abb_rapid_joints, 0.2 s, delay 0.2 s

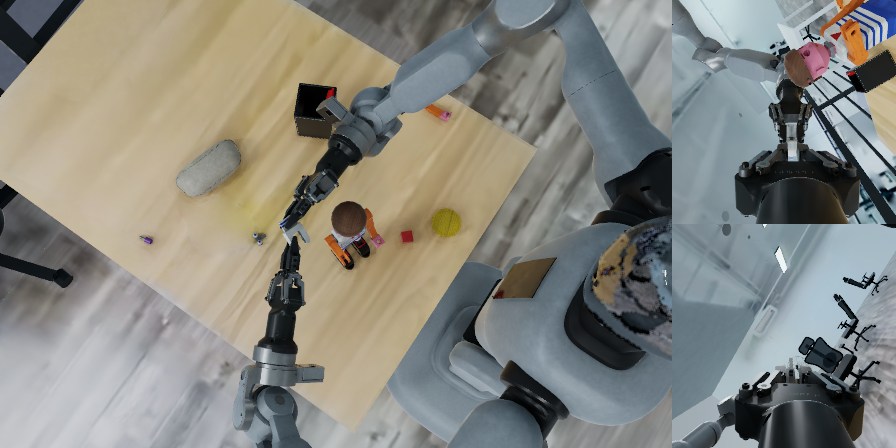R joints -151 -62 78 88 147 -2 -61, 464 119 364, 0 98 20, 49 18 -85, 18. L joints 10 -1 58 -114 55 -8 -43, 436 139 354, 45 -89 8, 49 17 -85, 13. Camera 251 250 1356, 14 -18 -97, -82 -57 -1
T_ROB_R: MoveAbsJ [-150.6,-62.3,77.6,88.1,146.7,-2.0,-60.6], vmax, fine, tool0;
T_ROB_R: g_MoveTo 17.8;
T_ROB_L: MoveAbsJ [9.9,-1.1,58.3,-114.0,54.9,-7.9,-42.8], vmax, fine, tool0;
T_ROB_L: g_MoveTo 12.9;

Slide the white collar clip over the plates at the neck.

T_ROB_R: MoveAbsJ [-150.6,-62.3,77.6,88.1,146.7,-1.9,-60.6], vmax, fine, tool0;
T_ROB_R: g_MoveTo 0.0;
T_ROB_L: MoveAbsJ [10.0,-1.1,58.3,-113.9,54.9,-7.9,-42.7], vmax, fine, tool0;
T_ROB_L: g_MoveTo 0.0;
